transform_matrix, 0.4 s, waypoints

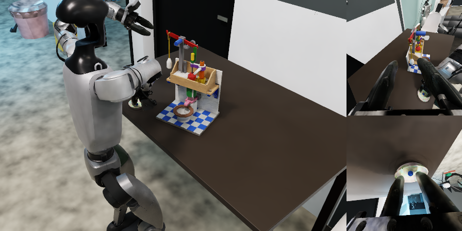R 230 164 24, 0 50 -87, -100 0 1, 25. L 309 169 330, 62 -66 -42, -76 -64 -12, 40. Camera -293 -829 783, 47 65 -60, 81 -58 0
right matrix: -0.007 -1.000 -0.004 0.230 -0.868 0.004 0.497 0.164 -0.497 0.007 -0.868 0.024; gripper: 0.025
left matrix: 0.190 -0.758 0.624 0.309 -0.393 -0.641 -0.659 0.169 0.900 -0.119 -0.420 0.330; gripper: 0.040

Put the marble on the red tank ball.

right matrix: 0.003 -1.000 0.000 0.232 -0.870 -0.003 0.492 0.165 -0.492 -0.002 -0.870 0.018; gripper: 0.024
left matrix: 0.186 -0.758 0.625 0.309 -0.392 -0.640 -0.661 0.169 0.901 -0.122 -0.416 0.330; gripper: 0.041
